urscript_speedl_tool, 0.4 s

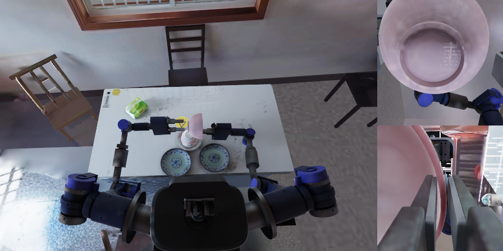R 48 1211 641, -99 -12 -3, -12 99 -2, 7. L -62 1134 641, 100 -1 3, -1 -100 1, 83. Camera 1399, -2 87 49, 100 2 0

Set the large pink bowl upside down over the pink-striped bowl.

speedl(in_tool([0.002, 0.002, 0.002, 0.00, 0.00, 0.00]), a=5) # right
rq_move(255) # right
speedl(in_tool([-0.007, -0.004, 0.012, 0.00, 0.00, 0.00]), a=5) # left
rq_move(20) # left
